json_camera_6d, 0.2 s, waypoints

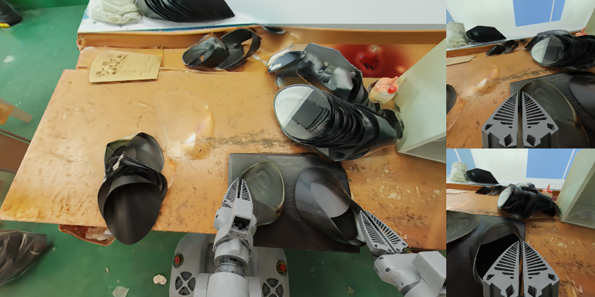R 414 198 533, 0 -55 84, 100 -8 -5, 6. L 50 109 563, 15 -51 85, 97 23 -3, 8. Camera 668, -4 -36 -93
{"right": {"position": [0.414, 0.198, 0.533], "rotation": [-0.095, -0.834, -0.543, 0.995, -0.080, -0.050], "gripper": 0.006}, "left": {"position": [0.050, 0.109, 0.563], "rotation": [0.178, -0.828, -0.532, 0.973, 0.228, -0.029], "gripper": 0.008}}

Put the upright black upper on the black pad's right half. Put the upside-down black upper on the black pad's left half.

{"right": {"position": [0.414, 0.198, 0.533], "rotation": [-0.092, -0.836, -0.542, 0.996, -0.077, -0.050], "gripper": 0.044}, "left": {"position": [0.049, 0.109, 0.563], "rotation": [0.178, -0.828, -0.532, 0.973, 0.228, -0.029], "gripper": 0.014}}
